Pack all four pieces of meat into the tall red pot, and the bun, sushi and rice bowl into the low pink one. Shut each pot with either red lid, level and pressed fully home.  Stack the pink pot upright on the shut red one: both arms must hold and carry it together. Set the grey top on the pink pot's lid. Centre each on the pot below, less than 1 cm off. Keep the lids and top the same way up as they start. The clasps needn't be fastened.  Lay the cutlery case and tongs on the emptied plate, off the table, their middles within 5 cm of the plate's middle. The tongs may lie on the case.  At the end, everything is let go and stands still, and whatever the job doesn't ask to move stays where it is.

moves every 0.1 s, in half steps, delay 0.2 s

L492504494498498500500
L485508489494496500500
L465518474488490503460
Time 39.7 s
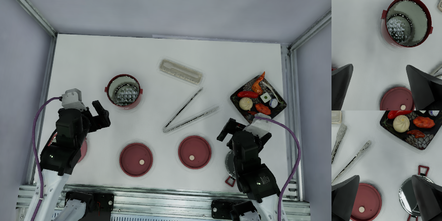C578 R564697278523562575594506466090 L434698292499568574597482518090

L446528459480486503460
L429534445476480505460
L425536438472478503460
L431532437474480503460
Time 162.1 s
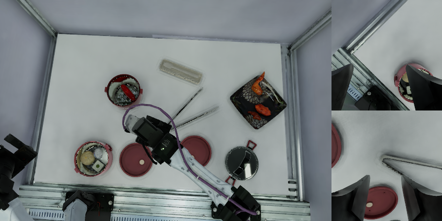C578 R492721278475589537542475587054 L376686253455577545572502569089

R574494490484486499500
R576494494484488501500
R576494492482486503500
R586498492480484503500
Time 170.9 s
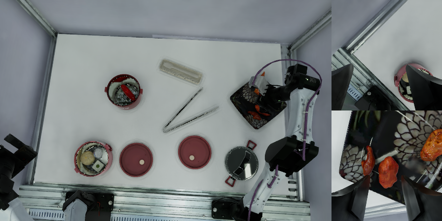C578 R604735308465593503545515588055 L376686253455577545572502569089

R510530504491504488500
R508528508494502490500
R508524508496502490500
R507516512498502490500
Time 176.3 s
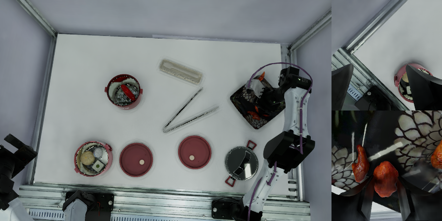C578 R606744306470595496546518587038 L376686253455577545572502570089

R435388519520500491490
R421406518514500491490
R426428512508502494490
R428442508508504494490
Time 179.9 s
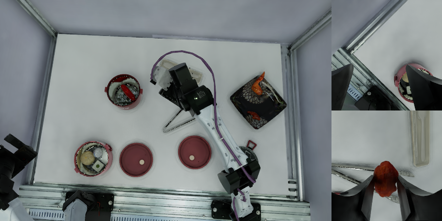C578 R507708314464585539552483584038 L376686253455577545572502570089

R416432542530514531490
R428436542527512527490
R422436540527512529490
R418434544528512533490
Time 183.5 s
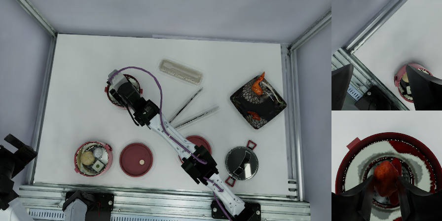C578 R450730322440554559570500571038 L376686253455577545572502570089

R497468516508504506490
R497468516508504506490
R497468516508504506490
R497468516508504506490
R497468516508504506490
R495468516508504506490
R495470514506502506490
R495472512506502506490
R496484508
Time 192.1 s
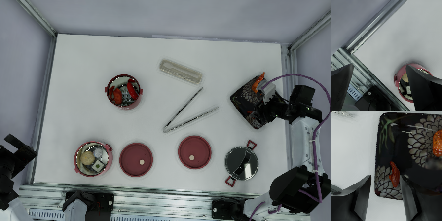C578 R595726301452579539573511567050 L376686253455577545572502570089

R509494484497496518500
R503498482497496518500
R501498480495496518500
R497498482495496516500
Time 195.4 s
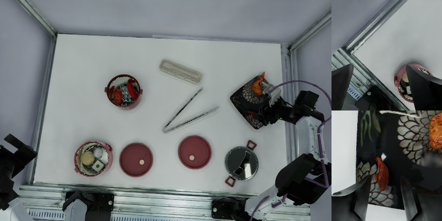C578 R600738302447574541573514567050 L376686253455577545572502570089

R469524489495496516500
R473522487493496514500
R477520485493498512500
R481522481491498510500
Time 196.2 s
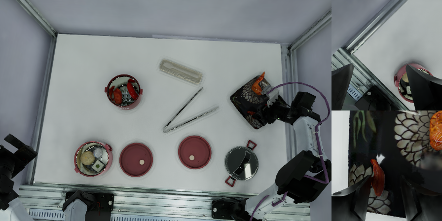C578 R601742303448574543573513567050 L376686253455577545572502570089

R483516481490498508500
R483514481490498508500
R483514481488498509500
R483514479488498509500
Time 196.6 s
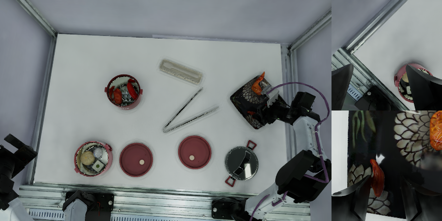C578 R601742303448574543573513567050 L376686253455577545572502570089

R483514479488498509500
R483514479488498509500
R483514479488498509500
R481514479488498509500
R483512481490498508500
R483510483490498508500
R485506485492498506500
R485504485492498506500
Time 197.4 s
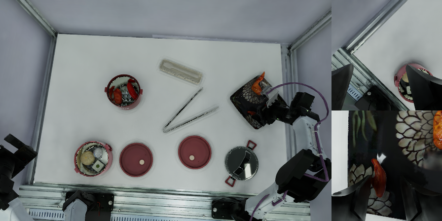C578 R601743302447574541573515567050 L376686253455577545572502570089

R485504487494498506500
R487504487494498506500
R487504487494498506500
R485504487494498506500
R485504487494498506500
R485504487494498506500
R485504487494498506500
R485504487494498506500
R487504487494498506500
R487504489494498506500
R487504489494498506500
R487504489494498506500
R487504489494498506500
R487504489494498506500
R490504491494500506500
R492504492
R494504494
R496504494
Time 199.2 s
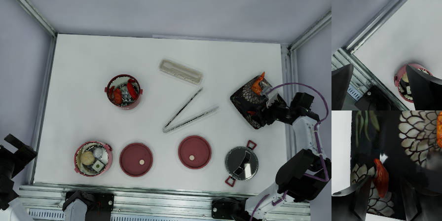C578 R600743302446574541572517567050 L376686253455577545572502570089

R498504496
R498504496
R498504498
R498504498
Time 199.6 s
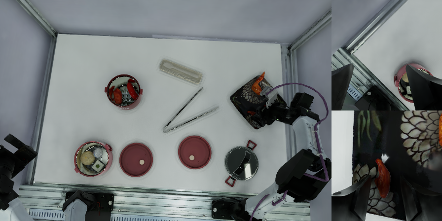C578 R599743301445573540572518567050 L376686253455577545572502570089

R498504498
R498506498
R500506498
R500506498498500500460
R500506498498500500460
R500506500500500498460
R502504504502500498476
R502504504502500498476
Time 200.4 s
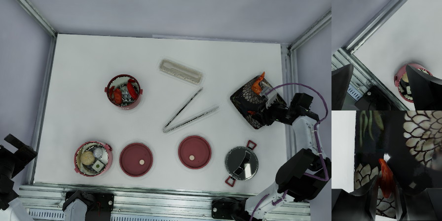C578 R599744301444573539572519567025 L376686253455577545572502570089

R502504504502500498476
R502502504
R502502504
R502504504
R502502504
R502502504
R502504504
R502502504
R502502504
R502502504
R502498504
R502492504
R502474504
R502458504
R498434504
R496410508504500496490
R483392521508498490490
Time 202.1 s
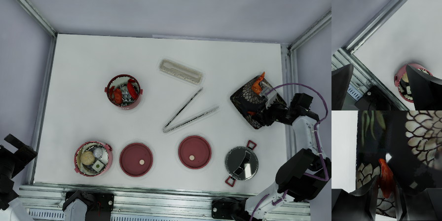C578 R598743300443573537572522566025 L376686253455577545572502570089

R469380528513496485490
R449384531515494483490
R437396531515492481490
R443414531513496481490
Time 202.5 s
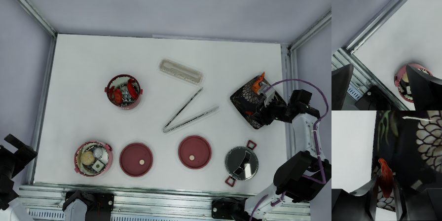C578 R592736299441574533569525568025 L376686253455577545572502570089

R444426533513496481490
R444430535515498481490
R440428539519498479490
R462432538521502483490
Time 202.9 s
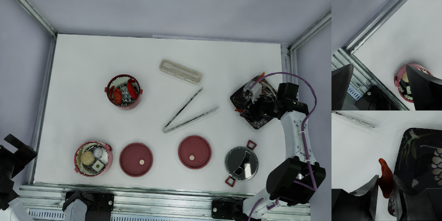C578 R579730300442577528565523573025 L376686253455577545572502570089

R458432540523502483490
R458434544525502485490
R444434549527500483490
R454436546527500487490
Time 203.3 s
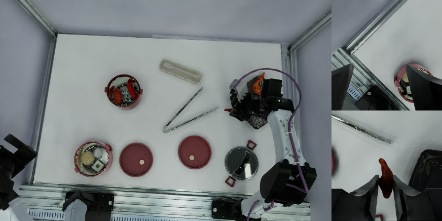C578 R568727300444579524562521576025 L376686253455577545572502570089

R450432550531502486490
R451428554533504488490
R441424559535504488490
R453428556534504490490
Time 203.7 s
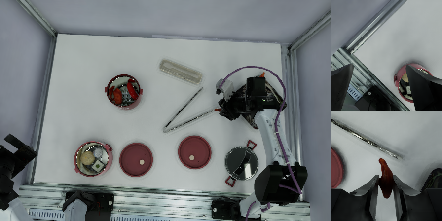C578 R557727301446581521559519579025 L376686253455577545572502570089

R445424559534504492490
R445420565536506494490
R433418567538506494490
R447424563536506496490
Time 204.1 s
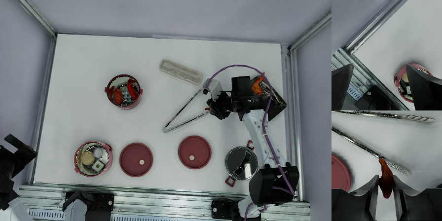C578 R547725302448583521557515581025 L376686253455577545572502570089

R441428561536506498490
R441428563534508500490
R429424568536510500490
R445428567534508500490
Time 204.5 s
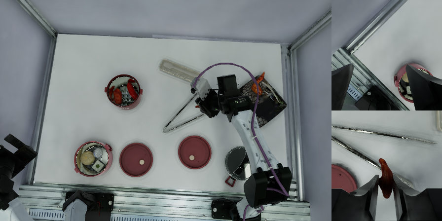C578 R536722303449583524555510583025 L376686253455577545572502570089

R439434563532508502490
R439440563530510503490
R429438566530512505490
R415430566532512506490
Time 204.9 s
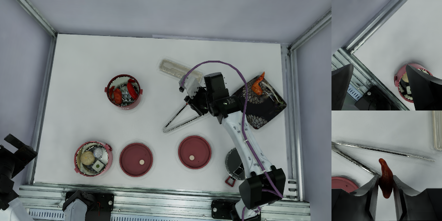C578 R526718305449581528554505584025 L376686253455577545572502570089

R407426565534512508490
R413424566533514510490
R415422566533516512490
R415420568533516512490
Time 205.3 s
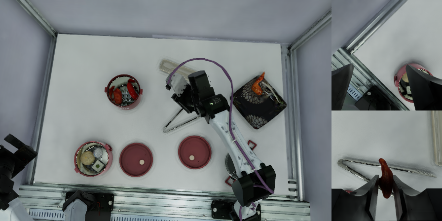C578 R513715307449580531554502584025 L376686253455577545572502570089

R415420566533516514490
R411420562533516516490
R409420561533518518490
R411420560533520518490
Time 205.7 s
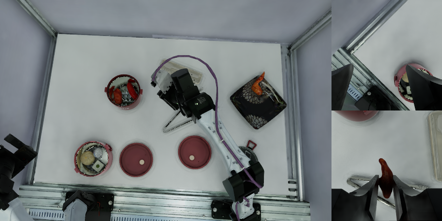C578 R500712311448577536555499583025 L376686253455577545572502570089

R407420563533520522490
R405420563533520526490
R405422563533520528490
R403430565536522530490
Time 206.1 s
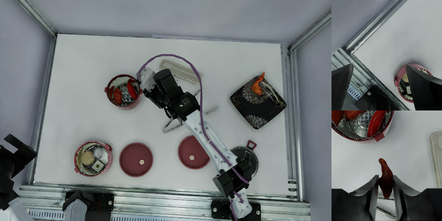C578 R486710313446574541558498582025 L376686253455577545572502570089

R401434563536522534490
R403438561536522534490
R405448563536522536490
R407452565536522538490
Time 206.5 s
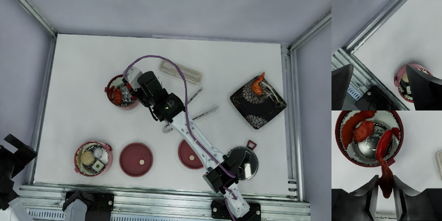C578 R472711315443568546561498579025 L376686253455577545572502570089

R415454564536522538490
R423464562534522536490
R431472559532520534490
R443468557530518531490
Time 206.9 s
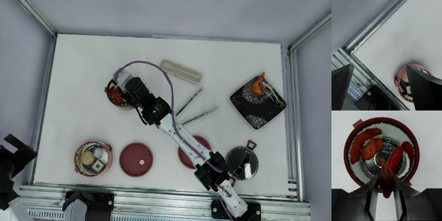C578 R460718316440562551565499576025 L376686253455577545572502570089

R457470554525516527490
R468468550523516523490
R474458549521514521490
R476448547523514521490
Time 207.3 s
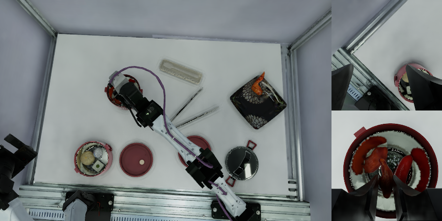C578 R453727318439558554567501574025 L376686253455577545572502570089

R478448541521512519490
R480450537519510517490
R482456535517510513490
R484460533517508513490
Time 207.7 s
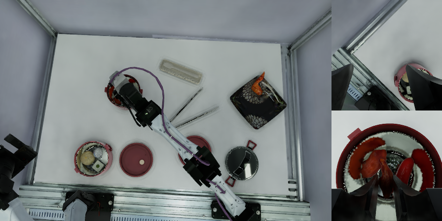C578 R452730320440557556569501573025 L376686253455577545572502570089

R485462531515508511490
R489464527512508509490
R489468527512508509490
R491468526512508509490
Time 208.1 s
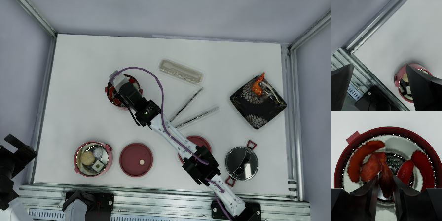C578 R452730321440556557569501572025 L376686253455577545572502570089

R493466524512508507490
R493466524512508507490
R493466524512508507490
R493466524512508507490
R493466522512508507490
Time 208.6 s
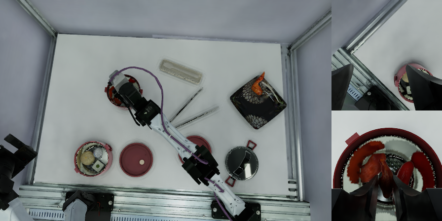C578 R451731321440556557569501572025 L376686253455577545572502570089

R493466520510508508490
R493460518510506509490
R493460518510506509490
R493460518510506509490
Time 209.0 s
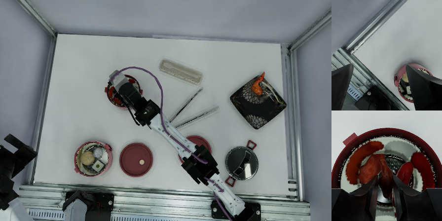C578 R451732322440556558570501572025 L376686253455577545572502570089

R493460518510506509490
R493460518510506509490
R493460518510506509490
R500500500500500500490
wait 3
R500492506502502502490
R497476512508504506490
R495468516510504508490
R493468514508504508490
R493470514508504508490
R493470514508502508490
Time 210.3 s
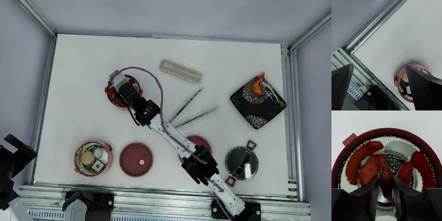C578 R451732322441556558570501571025 L376686253455577545572502570089

R493470512508502508490
R493468512508502508490
R493470514508502508490
R493470512508502508490
R493468512508502508490
R493468514508502508490
R493470512508502508490
R493470512508502508490
R493470514508502508490
R493470514508502508490
R493470512508502508490
R493468514508502508490
R493468514508502508490
R493468514508502508490
R493468514508502508490
R493468514508502508490
R493470512508502508490
R495476512506502506490
R496484508504502504490
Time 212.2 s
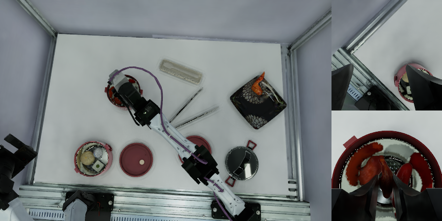C578 R451730322440554559571500571025 L376686253455577545572502570089

R498486506
R500494504
hold
hold
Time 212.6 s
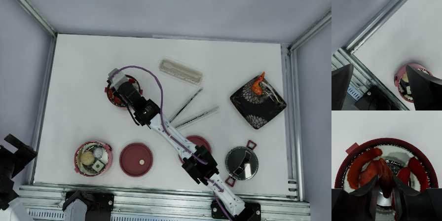C578 R450728323440552560571500571025 L376686253455577545572502570089

R500496502
R500492504502502502490
R498490504
R498490504
R498490504
R500496502
hold
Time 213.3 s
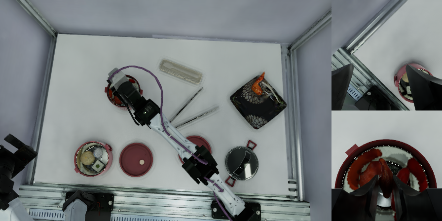C578 R450727324440552561571500570025 L376686253455577545572502570089

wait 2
R500500500502500502514
R500500500502500502513
R500502500502500500512
R504504498
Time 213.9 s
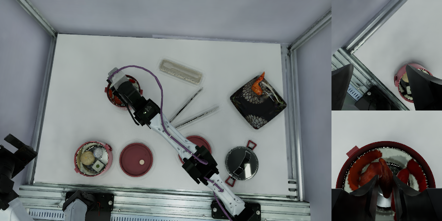C578 R450727324440551562571500570030 L376686253455577545572502570089

R504504498
R504504498
R502504496
R504496498
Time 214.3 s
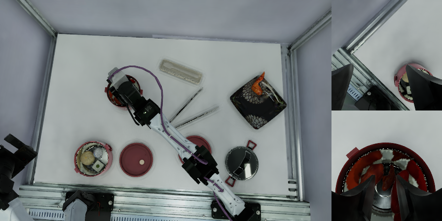C578 R450726324440550562572500570037 L376686253455577545572502570089

R502490496500500500500
R502474496502500504500
R502456498506500506500
R508434498506502510500
R514412497507502512500
R530392499503508514500
R544376502499514516500
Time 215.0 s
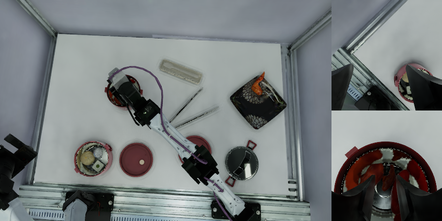C578 R450728324440550562572500570037 L376686253455577545572502570089

R566388499487522515500
R592414501477530513500
R614450502464536508500
R626478500458540504500
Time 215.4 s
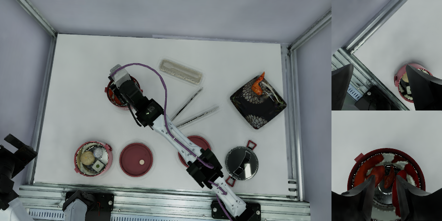C578 R452715324439547564575506566037 L376686253455577545572502570089

R624492494456542506526
R621498486456542506526
R591492482466532506519
R587482484470534509500
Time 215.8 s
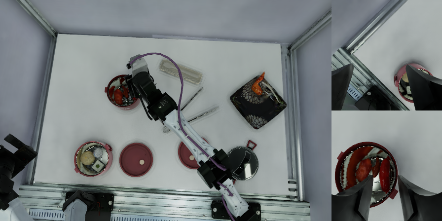C578 R468713327450555566585519549052 L376686253455577545572502570089

R591482484473536511500
R579482480478530507500
R591480486478534509500
R598478491479538511500
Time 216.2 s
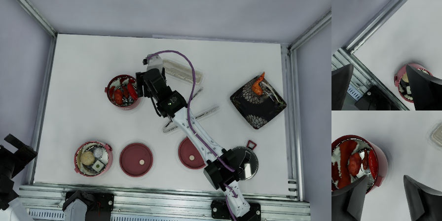C578 R479715327458563565591529531062 L376686253455577545572502570089

R579482486480530509500
R590482488481534511500
R595486487479538511500
R607492481475544513500
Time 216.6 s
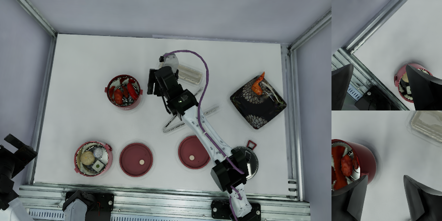C578 R489715328465567565593535513062 L376686253455577545572502570089

R613486486475550515500
R617486486477552515500
R613488482477552515500
R611492479477552515500
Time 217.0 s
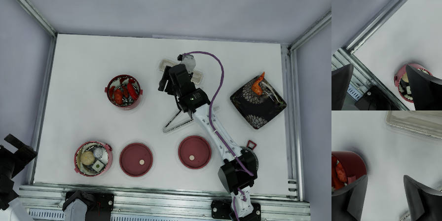C578 R502716329474572564590542491062 L376686253455577545572502570089

R609494479477552515500
R609496479477552513500
R609496477477552513500
R609498475477552513500
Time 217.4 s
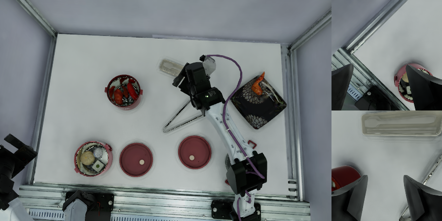C578 R517717330483576563581547465062 L376686253455577545572502570089

R607498471477554513500
R607498471477554513500
R607498471479556513500
R607500469479556513500
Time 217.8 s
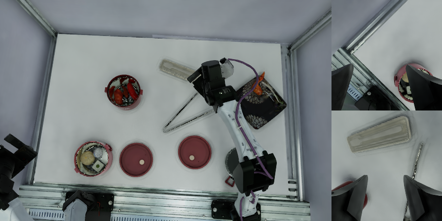C578 R532718331493580559566548442062 L376686253455577545572502570089

R607502467479556513500
R607500467479556513500
R604500465479556513500
R604500465479556513500
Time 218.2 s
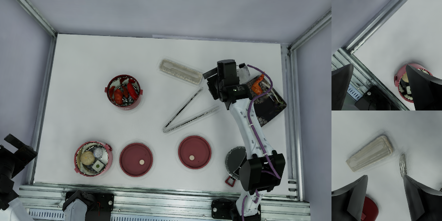C578 R546720332502584554545548424062 L376686253455577545572502570089

R603500467481556513500
R601500469481556513500
R601500473483558511500
R599500475483558511500
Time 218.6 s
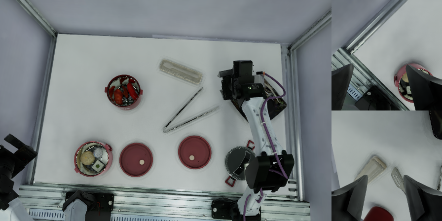C578 R561721331509588547519544413062 L376686253455577545572502570089

R599510475481558511500
R593522471477554511500
R585530470476548509500
R570530467476542509500
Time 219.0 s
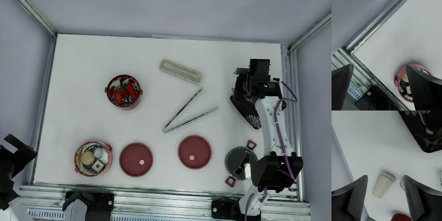C578 R575719333515589542492544410062 L376686253455577545572502570089

R546522466480528505500
R536516466482524505500
R532516468482520503500
R535516470482520503500
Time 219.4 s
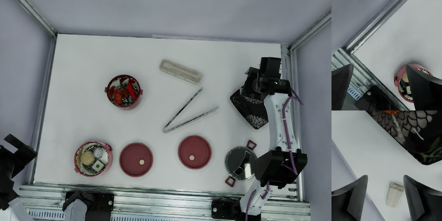C578 R585721333518592535473539412062 L376686253455577545572502570089

R537520470482518503500
R534522466482518503500
R530520464482516503500
R528516467482516503500
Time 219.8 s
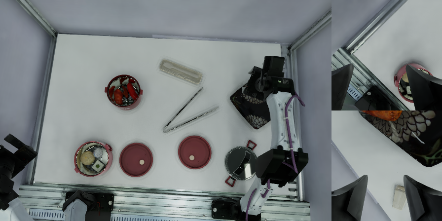C578 R588721333519593533466538414062 L376686253455577545572502570089

R528514469484514501500
R523516469484510501500
R518516467484508501500
R512516467484504501500
